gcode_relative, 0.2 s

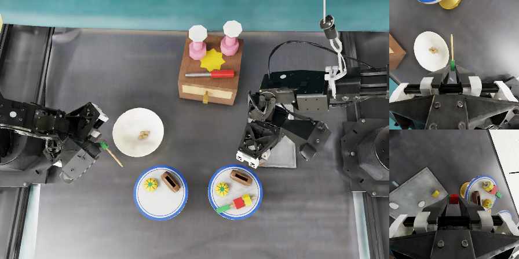R -26 -143 108, -40 -9 -91, -77 57 28, 22. L 4 241 75, 3 -33 -94, -68 68 -27, 10. Camera -173 1 787, 29 1 -96, 3 -100 -1

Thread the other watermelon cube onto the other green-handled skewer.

T1 G91 G1 X-4.8 Y23.9 Z15.4 A2.0 B4.9 C-1.4 S20.3
T2 G91 G1 X7.6 Y-13.2 Z8.9 A-3.9 B-2.2 C1.0 S0.0
